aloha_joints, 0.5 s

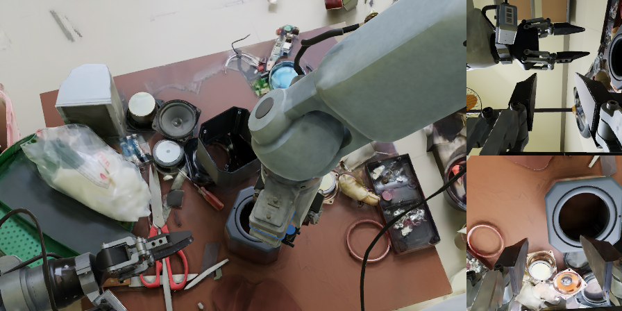R joints -125 -69 69 119 36 -24 -39, 307 -98 158, -3 -3 -100, 69 72 -4, 51. L joints 28 -26 49 -94 69 -38 -51, 310 57 215, 0 -100 -1, 0 1 -100, 36. Camera 111 57 1025, 34 -12 -93, -34 -94 0
[0.495, -0.445, 0.858, -1.634, 1.202, -0.670, -0.885, 0.35, -2.188, -1.204, 1.202, 2.078, 0.629, -0.426, -0.687, 0.51]

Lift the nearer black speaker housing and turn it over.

[0.489, -0.445, 0.866, -1.634, 1.201, -0.668, -0.887, 0.34, -2.325, -1.256, 1.158, 2.023, 0.576, -0.445, -0.586, 0.50]
